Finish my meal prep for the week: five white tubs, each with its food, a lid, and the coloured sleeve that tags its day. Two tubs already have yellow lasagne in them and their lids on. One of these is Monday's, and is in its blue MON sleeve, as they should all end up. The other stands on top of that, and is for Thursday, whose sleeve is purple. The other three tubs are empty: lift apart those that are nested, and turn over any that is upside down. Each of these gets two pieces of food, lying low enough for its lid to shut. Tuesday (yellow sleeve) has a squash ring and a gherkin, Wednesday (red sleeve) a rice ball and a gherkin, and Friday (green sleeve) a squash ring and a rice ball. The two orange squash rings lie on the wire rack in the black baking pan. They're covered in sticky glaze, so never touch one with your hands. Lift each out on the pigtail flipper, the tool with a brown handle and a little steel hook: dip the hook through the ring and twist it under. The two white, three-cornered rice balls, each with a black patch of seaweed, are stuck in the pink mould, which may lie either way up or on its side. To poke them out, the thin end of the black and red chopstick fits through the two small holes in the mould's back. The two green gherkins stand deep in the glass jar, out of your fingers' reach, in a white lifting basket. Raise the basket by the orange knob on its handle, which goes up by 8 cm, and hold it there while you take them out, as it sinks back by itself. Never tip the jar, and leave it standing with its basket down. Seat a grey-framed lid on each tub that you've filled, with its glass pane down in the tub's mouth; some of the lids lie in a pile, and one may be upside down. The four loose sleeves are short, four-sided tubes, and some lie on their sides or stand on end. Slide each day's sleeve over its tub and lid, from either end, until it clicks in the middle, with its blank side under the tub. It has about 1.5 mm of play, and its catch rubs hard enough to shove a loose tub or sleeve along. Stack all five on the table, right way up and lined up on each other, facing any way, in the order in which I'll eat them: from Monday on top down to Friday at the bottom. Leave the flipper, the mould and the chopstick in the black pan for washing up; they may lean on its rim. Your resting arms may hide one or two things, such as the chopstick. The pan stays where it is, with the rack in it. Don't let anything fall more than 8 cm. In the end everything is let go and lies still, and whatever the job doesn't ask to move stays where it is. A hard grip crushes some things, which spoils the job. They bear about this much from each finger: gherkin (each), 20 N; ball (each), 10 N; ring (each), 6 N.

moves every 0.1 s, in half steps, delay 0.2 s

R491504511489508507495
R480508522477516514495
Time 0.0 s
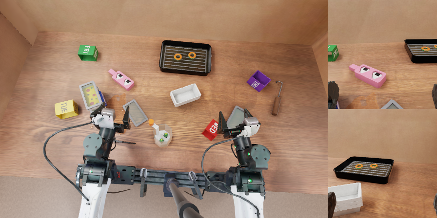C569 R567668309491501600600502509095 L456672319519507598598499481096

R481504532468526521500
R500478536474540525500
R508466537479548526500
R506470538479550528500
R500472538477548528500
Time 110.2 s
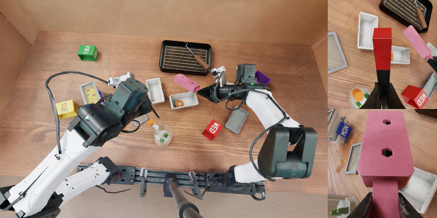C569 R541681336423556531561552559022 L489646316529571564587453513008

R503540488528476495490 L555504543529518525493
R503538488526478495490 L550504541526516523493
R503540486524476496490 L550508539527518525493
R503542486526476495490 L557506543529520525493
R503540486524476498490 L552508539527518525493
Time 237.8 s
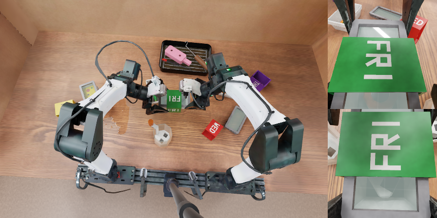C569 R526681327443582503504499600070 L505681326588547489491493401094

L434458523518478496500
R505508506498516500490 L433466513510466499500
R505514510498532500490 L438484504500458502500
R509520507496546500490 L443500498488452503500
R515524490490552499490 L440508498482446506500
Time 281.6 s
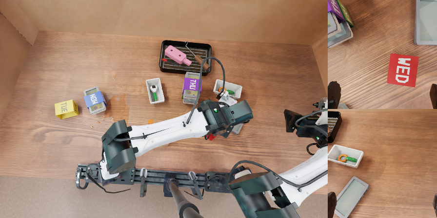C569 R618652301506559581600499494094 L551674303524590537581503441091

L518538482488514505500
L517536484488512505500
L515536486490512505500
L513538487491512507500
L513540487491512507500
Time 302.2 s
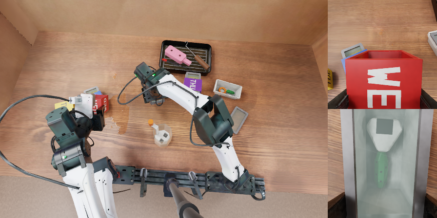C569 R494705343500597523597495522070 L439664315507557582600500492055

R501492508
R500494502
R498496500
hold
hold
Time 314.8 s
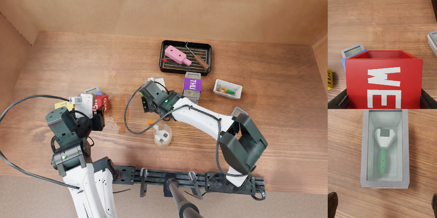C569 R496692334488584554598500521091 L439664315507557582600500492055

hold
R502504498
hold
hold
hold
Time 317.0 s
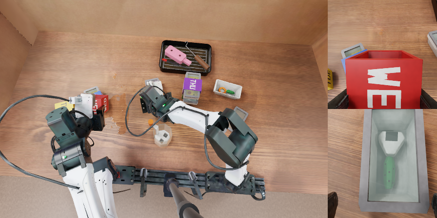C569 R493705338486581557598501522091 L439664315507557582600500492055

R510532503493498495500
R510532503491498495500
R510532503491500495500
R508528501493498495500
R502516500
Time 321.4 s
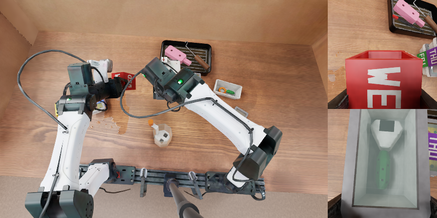C569 R509657329503586552600499497070 L464661339543565563589458483055

R585484449510518499490 L568460539495512470490
R568482461510514499490 L555466529496510476490
R572482461510516499490 L557468524495510474490
R580488460508518497490 L561466526495512472490
R594492450508520495490 L571468531493514471490
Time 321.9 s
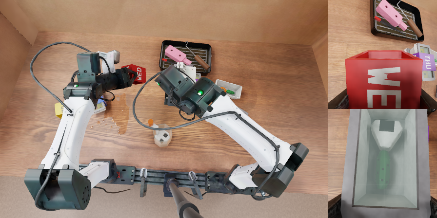C569 R519654321504585553600501491070 L473659345554561558582445482055

R575488464510516497490 L559470522493512475490
R548488481510512497490 L567470523491512473490
R529492493508508497490 L577468528491514467490
R524500496506506495490 L577470528491514469490
R524500496505506493490 L579476524487514467490
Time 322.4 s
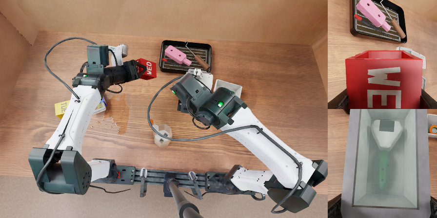C569 R528653315507584553599502485070 L484658352566555551571432480055

R522498496506506495490 L583472528486514465490
R522496496508506495490 L577470524489514467490
R518496496506504495490 L579474522484516465490
R512494499506502497490 L583472524484516463490
R506496499 L579472522485516467490
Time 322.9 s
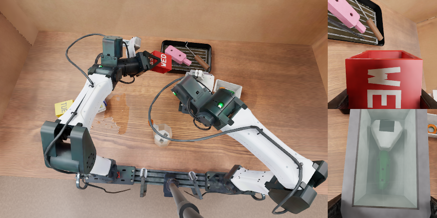C569 R530654314510584554598500483070 L498658359579545542556419482055

L580476518481516468490
L583474522482516466490
L574474521483516468490
L578480514479516468490
L584478514479518466490
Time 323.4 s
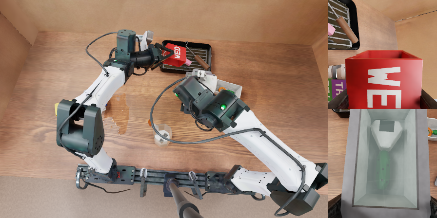C569 R532653314511583555598499482070 L513656366589531533537408485055

L577478510481516470490
L577484486477518470490
L574484473477518470490
L567488465475516474490
L548508455472514483490
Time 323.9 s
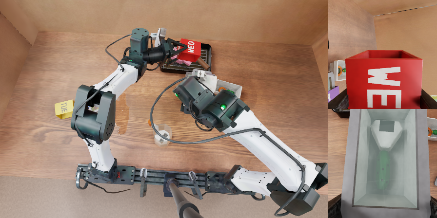C569 R532653314511583555598499482070 L527652369596512525516402486055

L527522453473510489490
L516524458477508492490
L512514463483508494490
L511502465489508493490
L509496467493506495490
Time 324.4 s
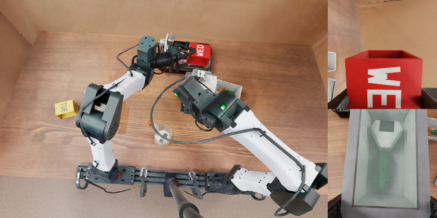C569 R531653314511583555598499482070 L533654362598505519505400496055

L509494467493506495490
L509490467495506494490
L509484467497506494490
L507482471500504496490
L506478477
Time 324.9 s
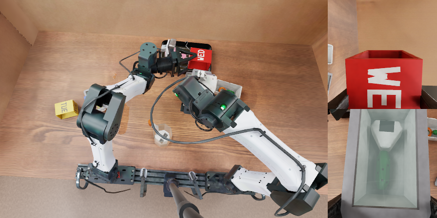C569 R531653314511583555598499482070 L534656358599502517502400501055

L504474480
L502472484504502496490
L502472484504502496490
L502472484504502496490
L501476486
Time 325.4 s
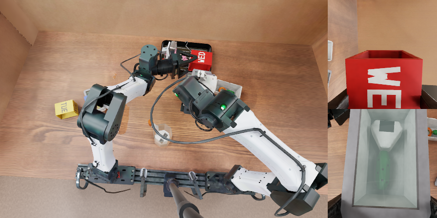C569 R531653314511583555598499482070 L534657357599502516502400502055

L501482492
L500492498
hold
hold
hold
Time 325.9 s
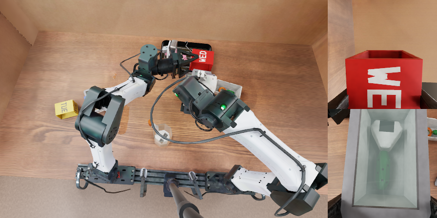C569 R531653314511583555598499482070 L535653355599500515500400501055

L507504491500504502490
L512508481500508502490
L512506483500508502490
L507506487500506502490
L499504488
L496506482
L496504476
L496498476
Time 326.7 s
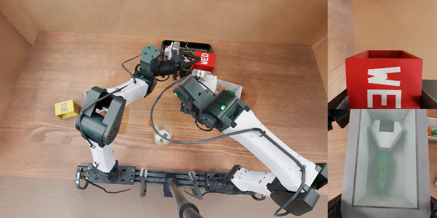C569 R531653314511583555598499482070 L536655352599501513501400502055

L496496480
L496498484
L497508492
L500514496
L500516500
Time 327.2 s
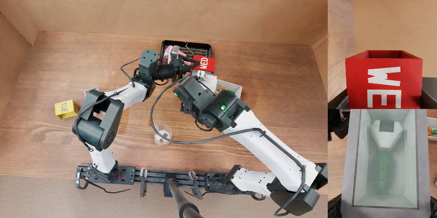C569 R531653314511583555598499482070 L535655348599501512501400502055

L500522502
L500526502
L502526504
L502526504
L503524506
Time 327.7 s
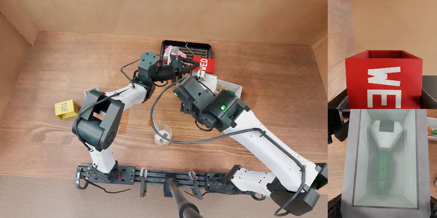C569 R531653314511583555598499482070 L535655348599500512500400500055

L503524506
L503524506
L503524506
L503524506
L503524506
L502518504
L500510502
R500496502 L500508502
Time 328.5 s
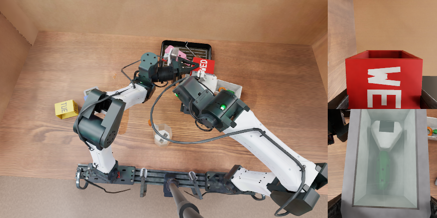C569 R531654314510583555598499482070 L535657348599500512500400500055

R500496502 L500506502
R500496502 L500506502
R500496502 L500506500
R500496502 L500504502
R500496502
R502496504
R500496504
R500498502
L498500496
L495500490
R498498502504502500490 L493498487500502500490
R496500502 L490494485502506500490
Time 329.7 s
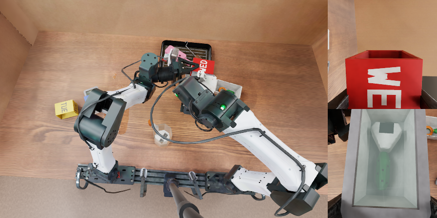C569 R531654314510583555598499482070 L535658348599501512501400500055

R496502502508506497490 L492484481506512497490
R494506505510508495490 L491478475508518497490
R496506504510508495490 L492478477508518497490
R501508506506506495490 L494480479508514497490
R503510506503506494490 L498480480508512497490
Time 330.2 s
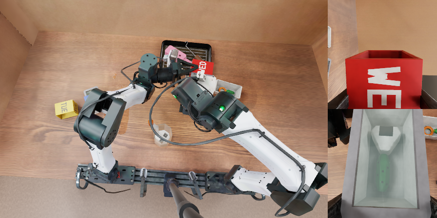C569 R530653314510582556598501481070 L534659347600501510501400501055

R503512506503504494490 L498480484506510497490
R502512504501504494490 L497480486506508497490
R502512504501502494490 L497480488506508497490
R502512502 L497480490506506497490
R502510500 L497480494506504497490
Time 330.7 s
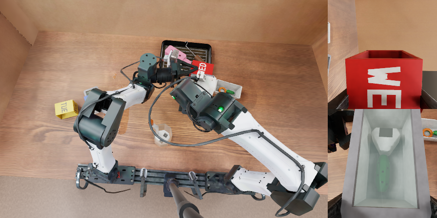C569 R530653315512581558598501479070 L534659345600501506501400500055

R500508498 L498480498
R500506498 L498482500
R500506500 L498482500
R500506500 L498482500
R500506500 L500482498
R502506498 L500484498
R502506498 L500482498
R500506498 L500484498
R502506498 L500484498
R500506498 L500484498
R502506498 L500484498
R500506498 L500486498
R500506498 L500486498
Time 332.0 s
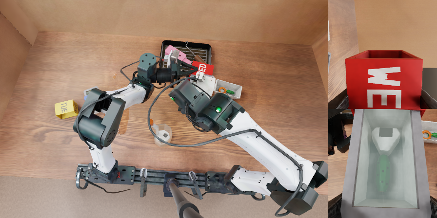C569 R530653315513580559598500478070 L534658345600501504501400500055

R500506496 L500488498
R498506496 L500490498
R498506496 L500492498
R498504496 L500494500
R498504496
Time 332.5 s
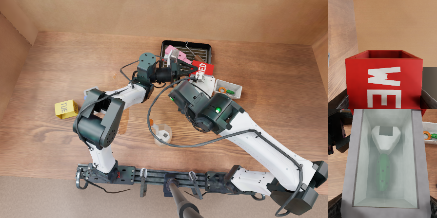C569 R530653315514579559598499479070 L534657344600500503500400498055

R498504498 L500504504
R498504498 L500504504
R498502498 L501504506
R498502498 L501504506
L500504504
L500504504
L500504504
L500504504
R496502498500502500490 L497504494500500500490
R496504500502504500490 L494506482500504500490
R496502500 L493506475
L492508465
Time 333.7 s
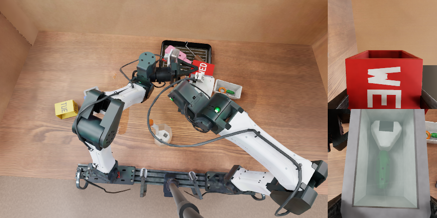C569 R530654315514580558598498479070 L534656344600500503500400497055

R500498500 L492508457
R500496502504504500490 L491508455
R502496502504504500490 L493508450498506500490
R504494502506504499490 L495510448498508500490
R506494503506504499490 L496510444498510500490
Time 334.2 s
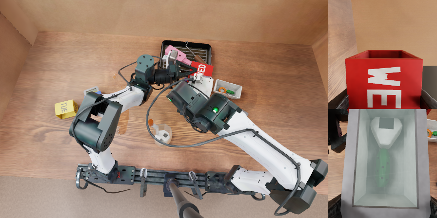C569 R529655314514580558598498479070 L532656342600499506500400497055

R509494505506504499490 L496508440498512500490
R511492507504504500490 L497508434496512500490
R515490507 L499506428496514502490
R517486508504504500490 L499504426496514502490
R515486509 L499504430496514500490
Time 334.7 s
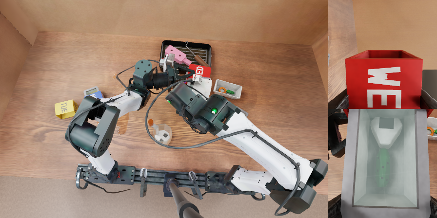C569 R529655314513581557598499480070 L530657339599500511500400497055

R515486507502500500490 L500506436496512500490
R515486509502500500490 L502506436496512500490
R517484508502500500490 L502504436496512500490
R515482509502500500490 L502502436496512500490
R515482509 L502502441496512500490
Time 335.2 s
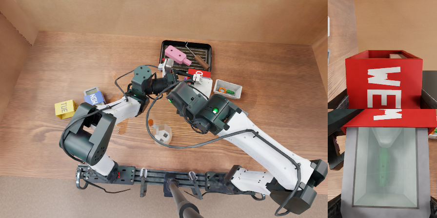C569 R529655313512582556598499481070 L530657335599501514501400498055

R513482511 L503500449496514500490
R513482511 L503500453498516500490
R513484513 L504500455498516500490
R513484513506504499490 L504500455498516500490
R513482513506504497490 L504500455498516498490
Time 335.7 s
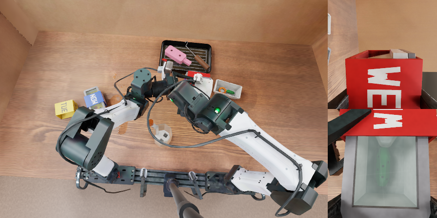C569 R529655313511583555598499482070 L529657333599502515502400499055

R515482513506504497490 L506498457500516498490
R516482515506504497490 L507498465500514498490
R511484513506504499490 L506500477498512500490
R505486510506502499490 L503500486498508500490
R503486508 L501502490498506500490
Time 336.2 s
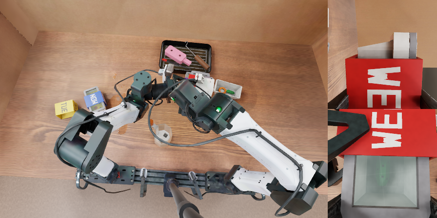C569 R530655313512583555598499481070 L530657329599501512501400499055

R503488508 L501502490498506500490
R503488508 L499502492
R503490508 L500504496
R503490508 L500504498
R503490508
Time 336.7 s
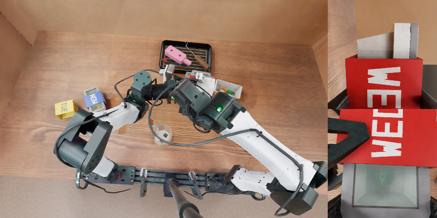C569 R531655313512583555598499480070 L530657328600501509501400499055

R503490508
R503490508
R503490508
R503490508
R503490508
R503490508
R501490506
R503490506
R503490508 L500500502
R503490508 L502496504
R503490508 L502496498
R503490508 L499496492
R503490508 L499496492
R503490508 L499496494
R503490508 L499496494
R503490508 L500494496
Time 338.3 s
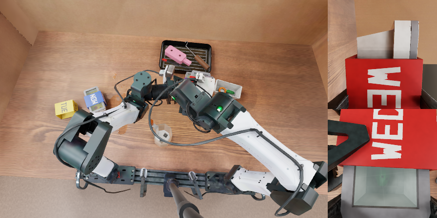C569 R531655313512583555598499481070 L530657328600501509501400500055

R503490508 L501494494
R503490508 L502494496
R503490508 L502494496
R503490508 L502494496
R503490508 L502494496
R503490508 L502496498
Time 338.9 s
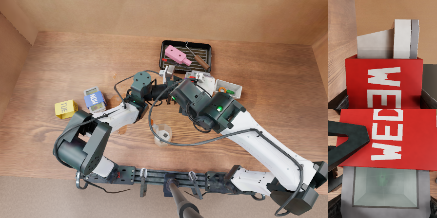C569 R530655313512583555598499481070 L530657327600501509501400501055

R503490508 L502496500
R503492506
R500494504 L501500506
R500496504 L501500506
R500496504 L499500506
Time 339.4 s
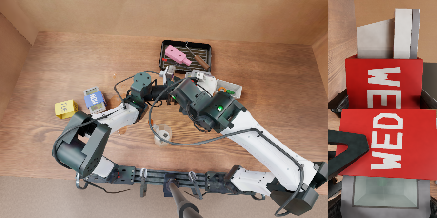C569 R531654314513582556598499480070 L530656326600501508501400500055

R500496502 L499500506
R500496502 L499500506
R500496502 L501500506
R500496502 L501500506
L501500506
L501500506
L501502506
R500496500496498502490 L501502506500492502490
R502496498494494503490 L501500506498486502490
R500496496494494503490 L499502508498486502490
R495500492494494503490 L497506508498490502490
R493504489494496503490 L497510508496492502490
R491506489492496503490 L495512509496492502490
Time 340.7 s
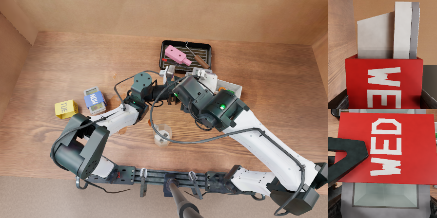C569 R532652315512581557598499481070 L530654326599501510501400500055

R491506489492496503490 L495512509496492502490
R491506489492496503490 L495512509496492502490
R491508489492496503490 L495514511496492502490
R493508489494496503490 L497514510496492502490
R493508491494496503490 L497514510496494502490
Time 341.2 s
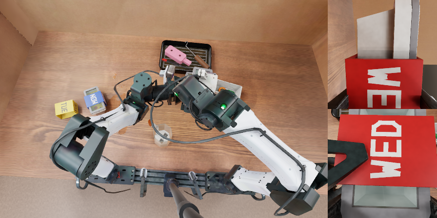C569 R532652315512582557598499481070 L530654326599501510501400500055

R493506493494496503490 L497512512498494502490
R493506493 L497510512498494502490
R493506493 L497510512498494502490
R493504495 L497510512498494502490
R493504495 L499508512498494502490
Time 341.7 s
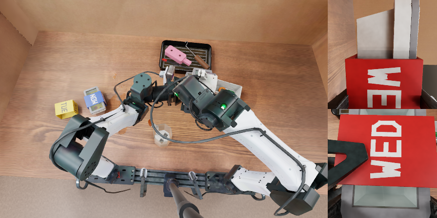C569 R532652315512582556598499481070 L530655325599501510501400501055

R496504496 L497508512498494502490
R498502496 L499506510
L499504510
L499504510
L499504510
L499504508
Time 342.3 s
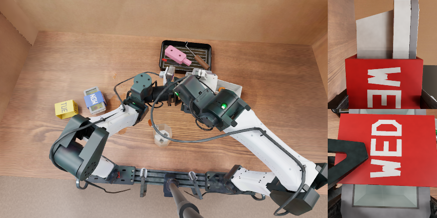C569 R532653315511583555598500481070 L530655326599501511501400501055

L499502506
L498502504
hold
hold
hold
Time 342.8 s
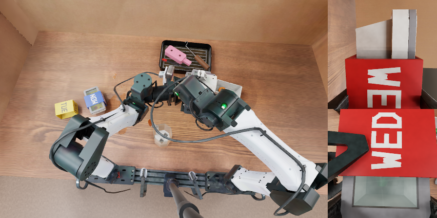C569 R531653314510584554598500482070 L530655326599502513502400502055

L502502498502502500521
L502502498502502500521
L500502498500502500518
R504498504 L500506500
R504498504 L502506498
R504498504 L502506498
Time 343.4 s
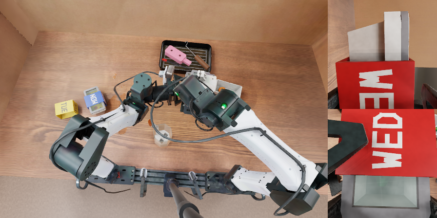C569 R531653314509584553599500483070 L530655327599501513501400500075

R504498504 L490506497
R504498504 L478506496
R504498504 L461506492
R502498502 L450504485
R502500502 L445496477
L445494475
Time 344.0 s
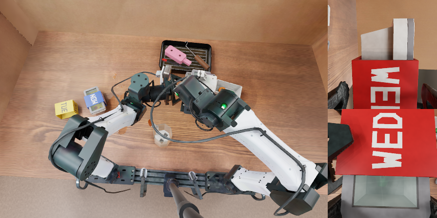C569 R531653314510583554598500482070 L525656328599502515502400502075

R505516526 L437490476500506500500
R509532551 L429486477500508502500
R512542561500496498490 L431480477502508500500
R514552563495492494490 L432468479504510500500
R510552561494488497490 L432466481500512500500
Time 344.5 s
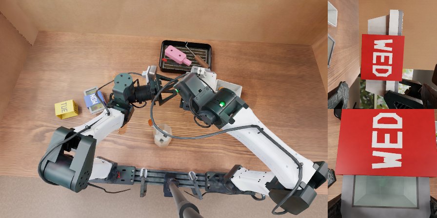C569 R532656321511581557598502480070 L511653328598502518501400502075

R508548558494488497490 L438462484502512500500
R507548554492488497490 L440474482516500502520
R505548552494488499490 L436486480529486507520
R502544542494488501490 L430500479535476511510
R503542526492490501490 L428522479534470515500
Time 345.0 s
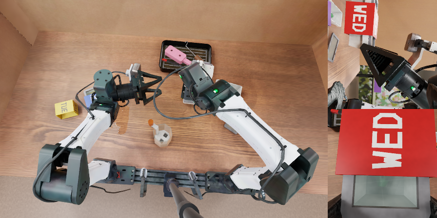C569 R534665334511581558598500481070 L497650328597504522503400502094

R499540512494490501490 L426532487530468519500
R497540506496492502490 L425534493530464521500
R496542502494494503490 L423532496533464525500
R498540502494494503490 L421534496531464529500
R496536504496494502490 L427532495529468529500
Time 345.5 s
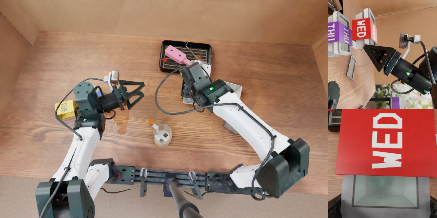C569 R535673337511582557599498484070 L481655326589509545516402487094

R498530502496496502490 L437528496527472529500
R498524502496496502490 L449526495523478526500
R498516504496496504490 L469520495516488519500
R498512504496496504490 L475520494512490515500
R498510504496496504490 L475520494507490513500
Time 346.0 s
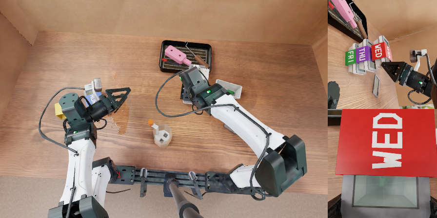C569 R535678337511582556599498484070 L468659326577514563534408479094

R498512504496496502490 L475518494505490514500
R496510504 L479516494505492512500
R498510504 L481512496507494511500
R498510504 L483508496507494509500
R498510504 L483510496507494509500
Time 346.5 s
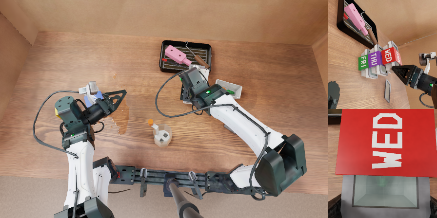C569 R535679337511582556599498484070 L463661325571518568542412479094

R498510504 L483510496505492508500
R498508504 L489510495503496506500
R498506504 L497512494
R498506504 L499510494
R498506504 L499510494
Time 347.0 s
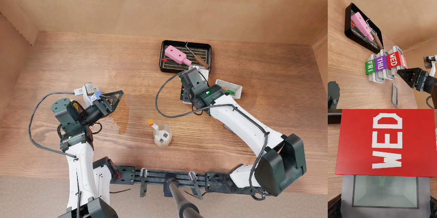C569 R535679337511582556599498484070 L460662325568519571547414478094

R498506502 L500508496
R498504500 L502508496
L502508496
L502506496
L502502498
